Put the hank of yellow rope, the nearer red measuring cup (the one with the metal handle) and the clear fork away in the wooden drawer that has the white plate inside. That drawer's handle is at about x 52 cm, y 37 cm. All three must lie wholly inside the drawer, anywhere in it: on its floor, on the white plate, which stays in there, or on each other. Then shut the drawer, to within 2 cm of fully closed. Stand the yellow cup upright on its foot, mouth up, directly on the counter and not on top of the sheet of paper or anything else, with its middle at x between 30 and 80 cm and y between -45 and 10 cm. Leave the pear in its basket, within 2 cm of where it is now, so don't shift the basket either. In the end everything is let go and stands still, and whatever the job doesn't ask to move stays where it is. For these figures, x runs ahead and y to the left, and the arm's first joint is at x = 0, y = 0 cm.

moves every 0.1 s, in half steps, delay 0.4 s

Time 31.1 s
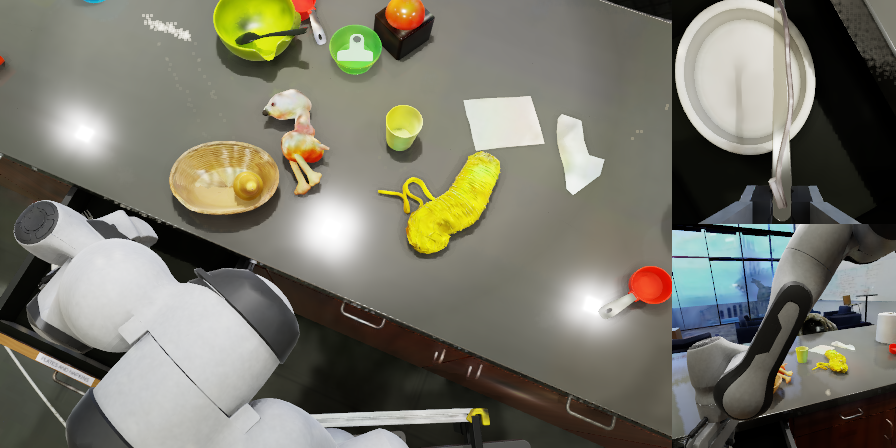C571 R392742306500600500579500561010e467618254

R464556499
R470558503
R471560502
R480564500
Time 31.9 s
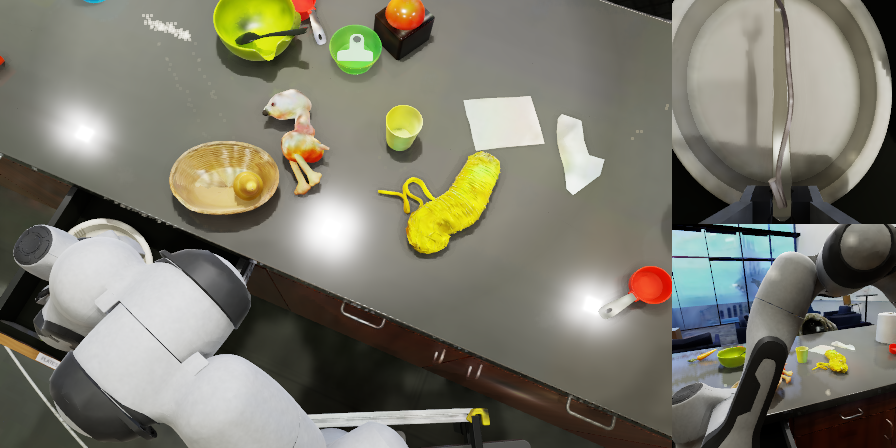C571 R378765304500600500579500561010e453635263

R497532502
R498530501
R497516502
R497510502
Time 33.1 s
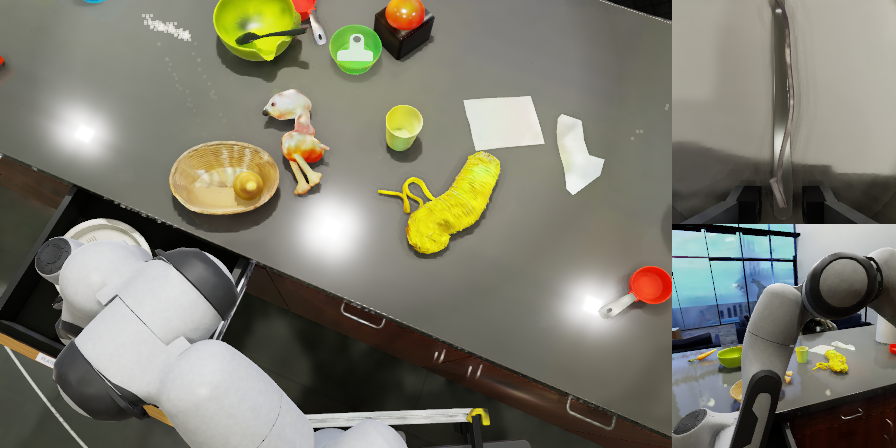C571 R377780305500600500580500561023e447646267

R500440500
R503420498
R512400503498500501527
R523392510498500501527
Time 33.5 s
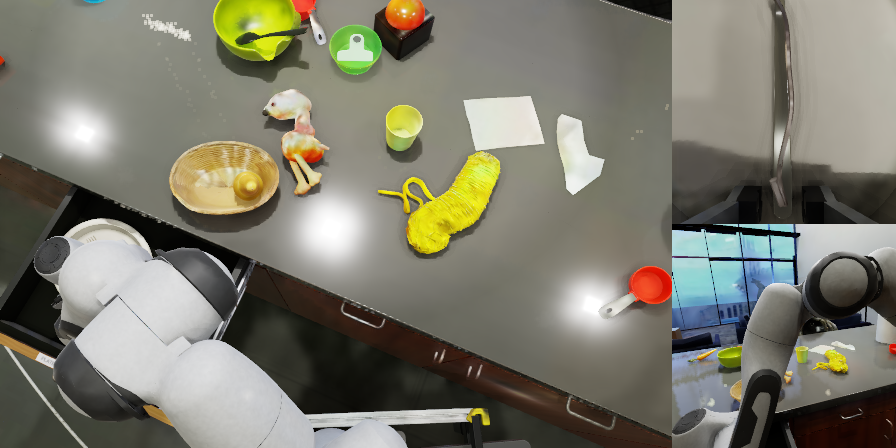C571 R377779305500600500579500561023e448644266

R540392523498500501517
R546398525
R549400526
R548398527
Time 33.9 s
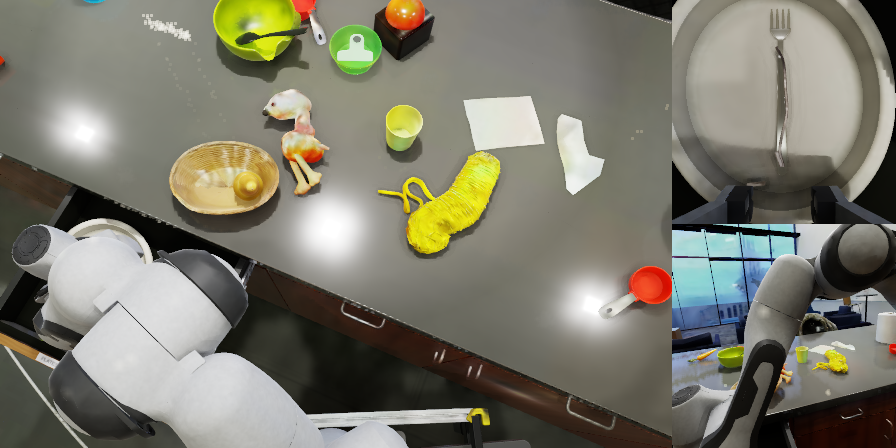C571 R378761306500600500579500561042e454633263

R548398527
R548400527
R528444514
R507484500
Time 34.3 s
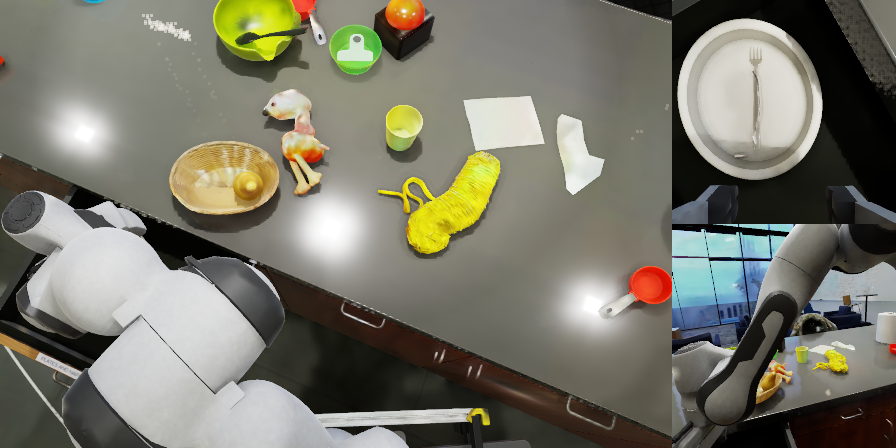C571 R387739312500600500579500561051e465620257

R494514492
R497506500
R501496502
hold
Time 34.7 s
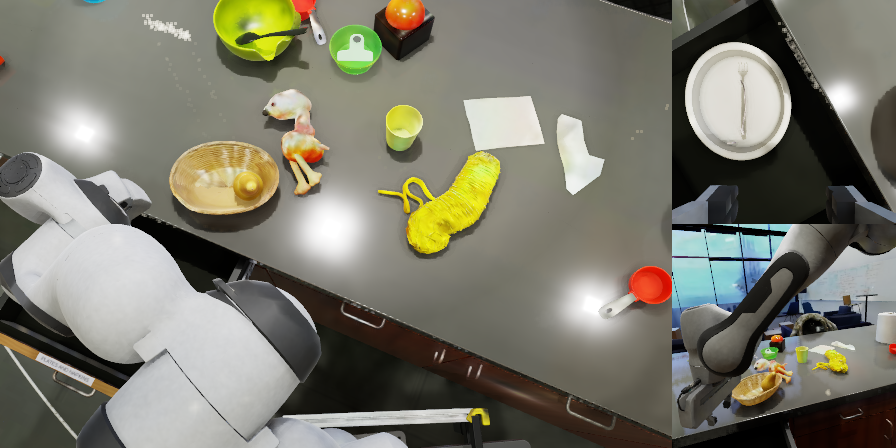C571 R395723317500600500579500561051e473613250

hold
hold
R516500518502506499500e504502505
R560498573500518497500e517504520
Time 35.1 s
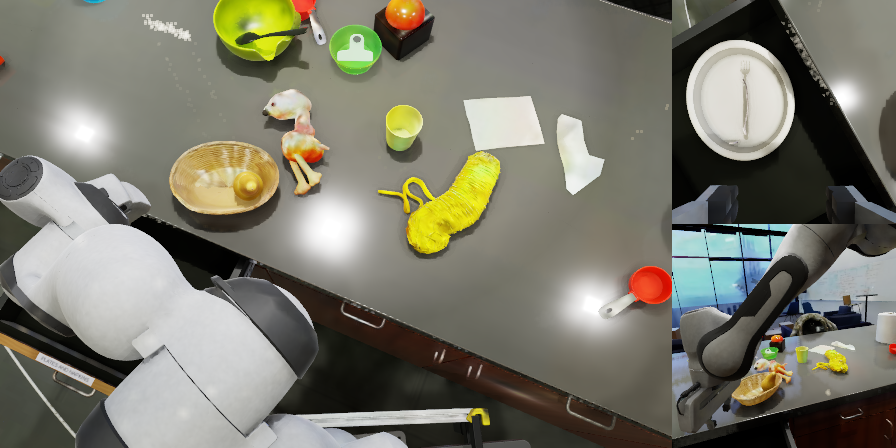C571 R394724317500600500579500561051e473613251

R631494644502534496500e534510539
R704494699501546494500e555518556
R770494710502556493500e572522563
R669496618501534494500e546514538
R701494602501536494500e557514532
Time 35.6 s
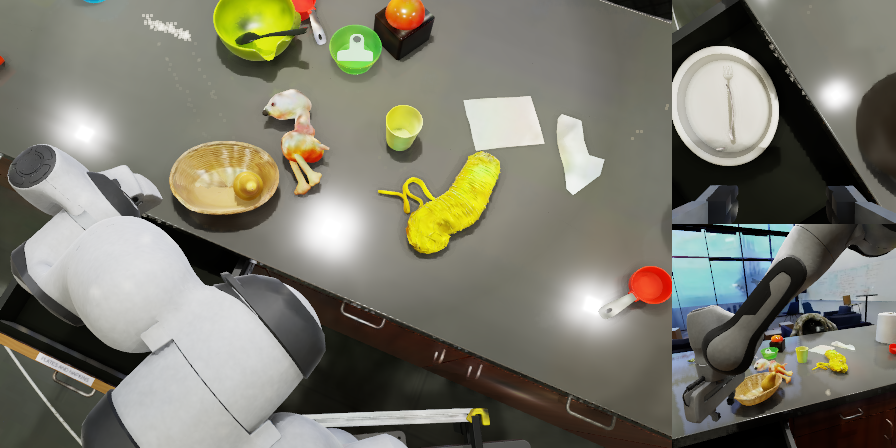C571 R403723326501600501585499552051e476614253

R782490599500556490500e575518534
R763492590501540492500e573516530
R772498556498538494500e579520526
R758494514499554488500e569520516
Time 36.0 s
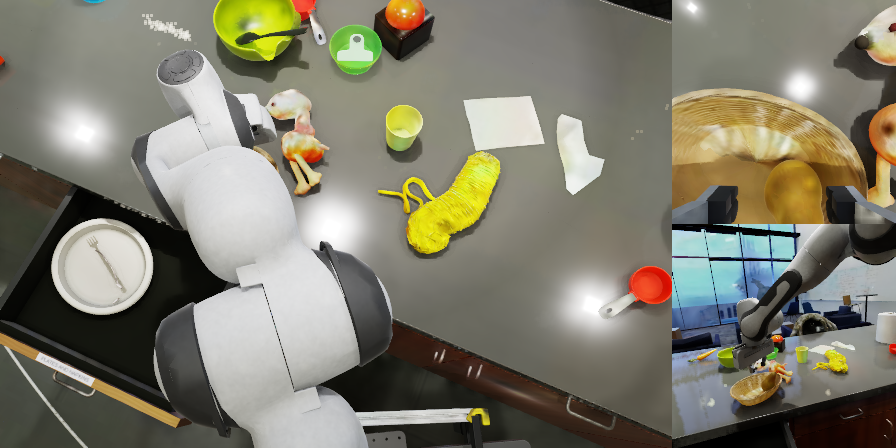C571 R449722361505600501598495521051e489617263

R744486512498538491500e566514508
R752494486499532498500e578516504
R688498467497538492500e554516502
R740486447497538490500e568516494
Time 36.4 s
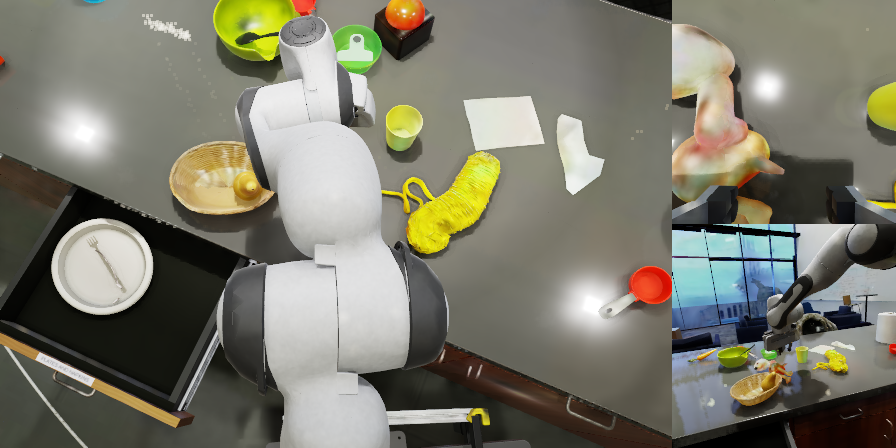C571 R504721375512599498598488485051e502620268

R671494454498522497500e554512492
R527504492499506498500e510506503
R472500513
hold
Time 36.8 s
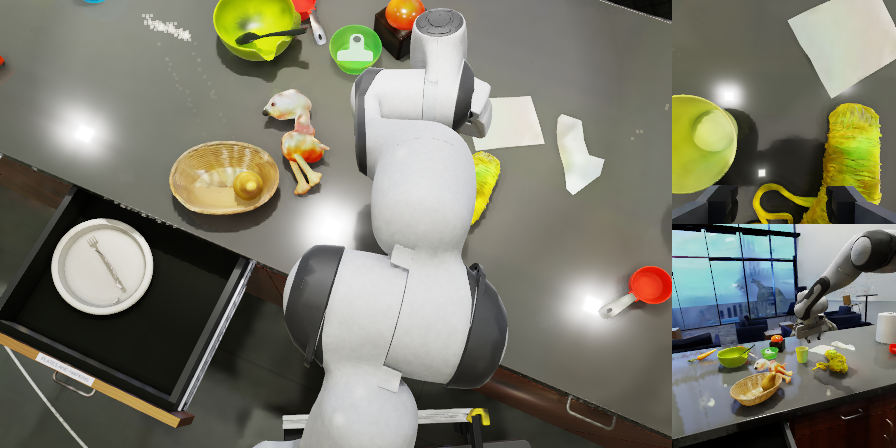C571 R559718370516598492589482457051e516623268

R515500494
hold
R494502505
hold
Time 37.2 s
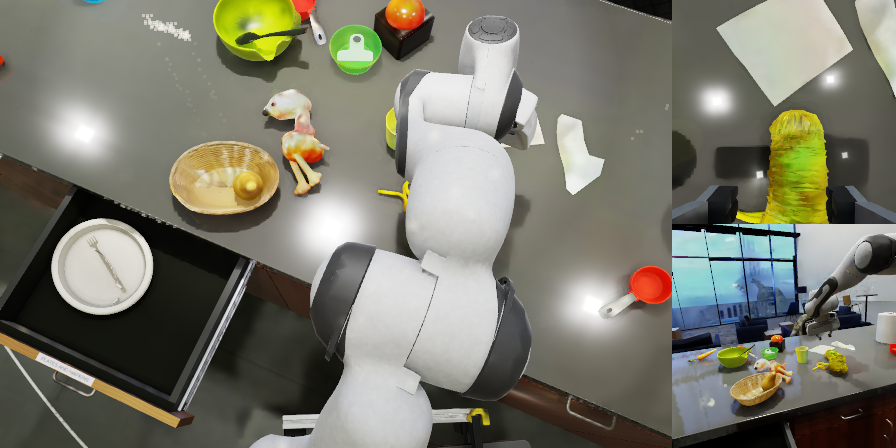C571 R570718367517598490586480452051e521624267

R506500498
hold
hold
hold
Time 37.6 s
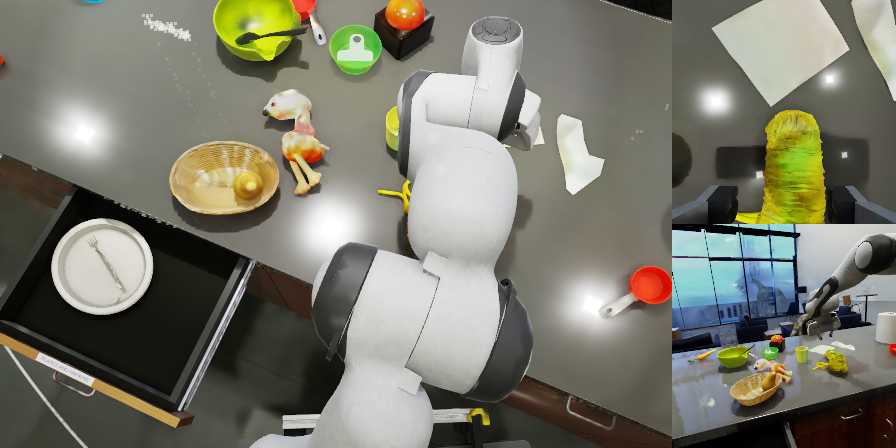C571 R571718367517598490586480452051e522624267

R512520499
R520536497
R524544499
R514524499
R508512501
R510512500
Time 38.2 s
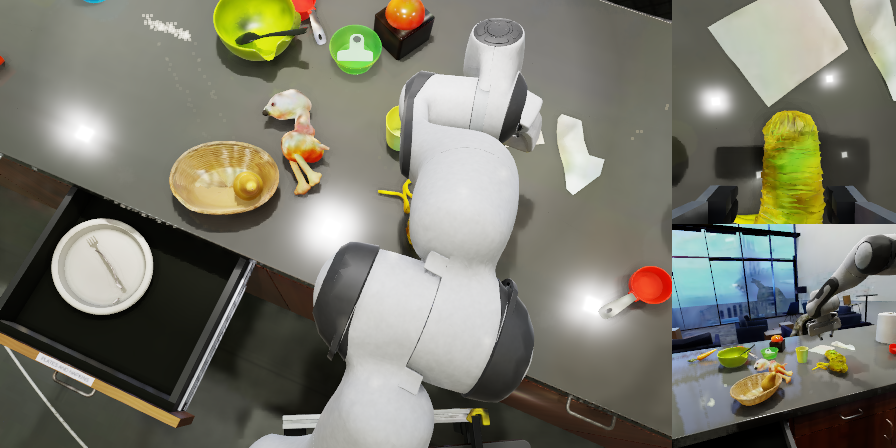C571 R572720366517598490585481452051e522624268

R512520499
R513518500
R508514501
R508512501
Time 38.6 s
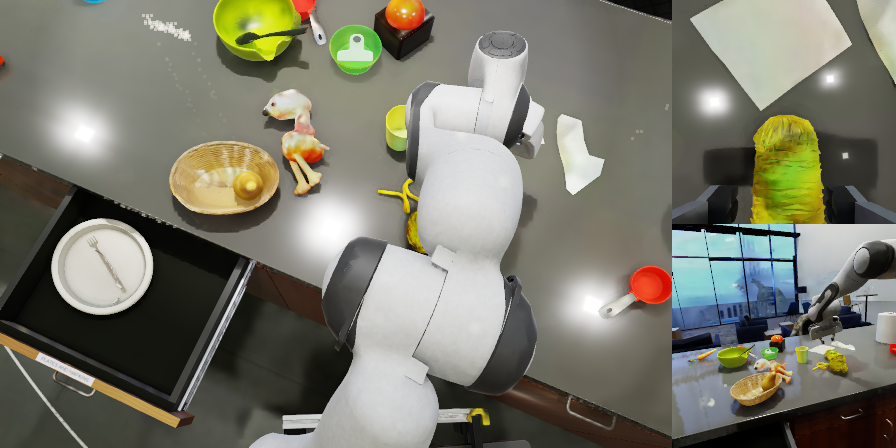C571 R575725366517598490585481452051e524627269

R510514500
R510512500
R506506501
hold
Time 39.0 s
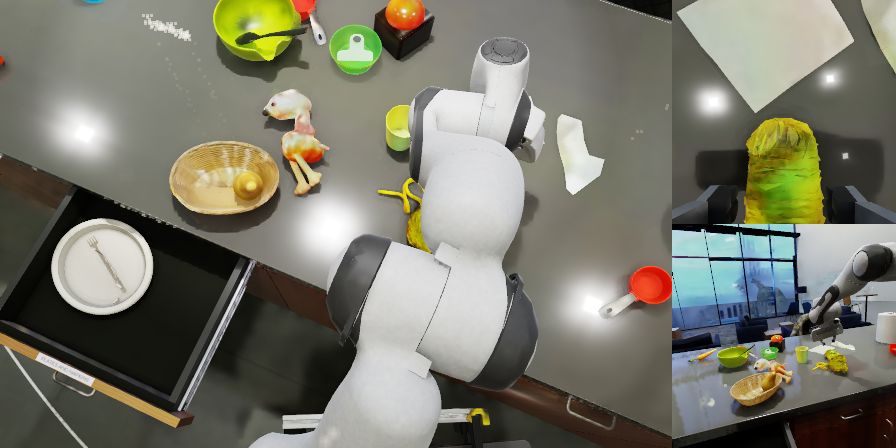C571 R576728366517598490585481452051e525628271

hold
hold
hold
R505530496500500500527
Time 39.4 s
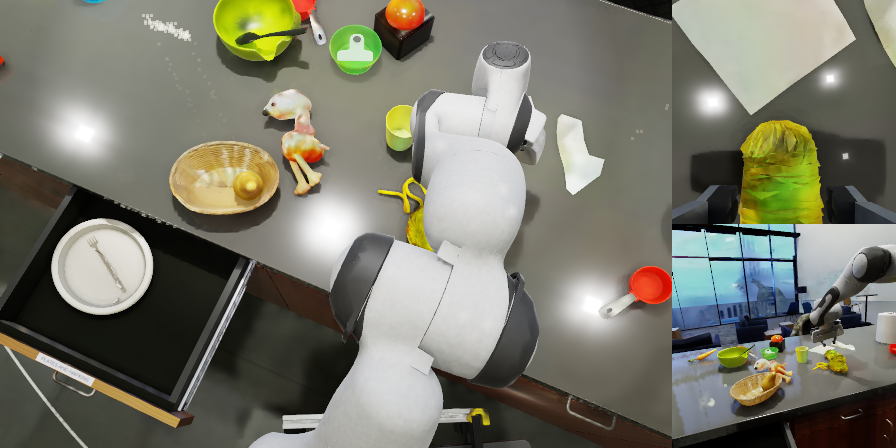C571 R577730366517598491586481452051e526630271

R511560494500496500527
R512570493500496500516
R512552496
R508532497
R506526498
R506528498
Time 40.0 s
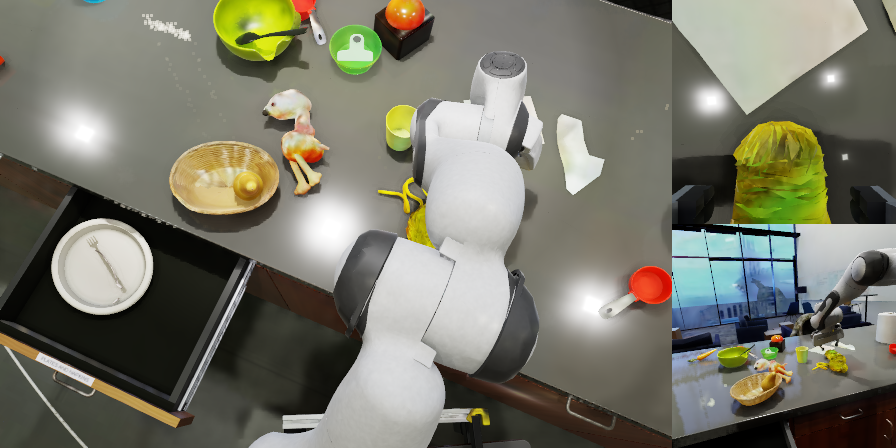C571 R579738365517598490586481453078e527632273

R504516499
R503508500
R503504500500500500472
R503502500500500500472
